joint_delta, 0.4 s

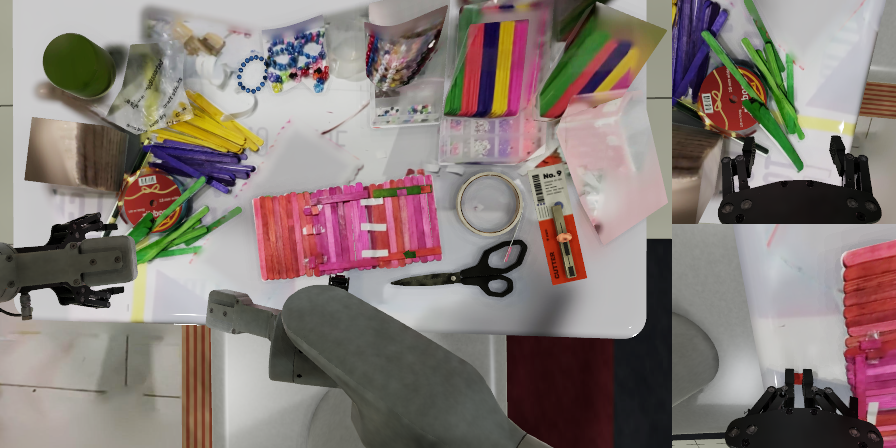R joints 12 -2 -70 -55 -27 56 34, 193 27 9, -1 0 -100, 99 -11 -1, 8. L joints -37 62 93 -85 -15 14 -31, 261 298 95, 2 -26 -96, -99 -11 1, 68. Camera 304 -2 706, 0 4 -100, 0 -100 -4

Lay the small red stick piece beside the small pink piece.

R500507498488499506504496 L500500500500500500500501
